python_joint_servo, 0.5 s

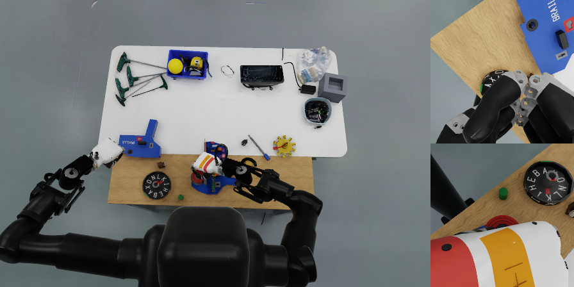R joints 42 -12 22 87 -111 20 -6, 297 53 118, -47 43 -77, 66 75 2, 18, tips -40 130 183, -44 172 202, -46 125 145, -65 132 133, -87 137 128. L joints -26 77 -31 -97 113 -2 -13, 339 372 186, -10 -18 -98, 87 -50 0, 0, tips 37 119 195, 39 156 206, 41 119 149, 61 124 139, 84 127 136. Camera 79 -25 1306, 29 1 -96, 4 -100 0
right.servo_j([0.737, -0.206, 0.380, 1.512, -1.932, 0.356, -0.108])
right.gripper.move(0.018)
right.move_thumb(-0.040, 0.130, 0.183)
right.move_index(-0.044, 0.172, 0.202)
right.move_middle(-0.046, 0.125, 0.145)
right.move_ring(-0.065, 0.132, 0.133)
right.move_little(-0.087, 0.137, 0.128)
left.servo_j([-0.462, 1.347, -0.544, -1.685, 1.964, -0.032, -0.222])
left.gripper.move(0.000)
left.move_thumb(0.037, 0.119, 0.195)
left.move_index(0.039, 0.156, 0.206)
left.move_middle(0.041, 0.119, 0.149)
left.move_ring(0.061, 0.124, 0.139)
left.move_little(0.084, 0.127, 0.136)

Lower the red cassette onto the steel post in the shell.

right.servo_j([0.725, -0.186, 0.353, 1.455, -1.953, 0.323, -0.082])
right.gripper.move(0.000)
right.move_index(-0.044, 0.171, 0.202)
left.move_thumb(0.037, 0.118, 0.195)
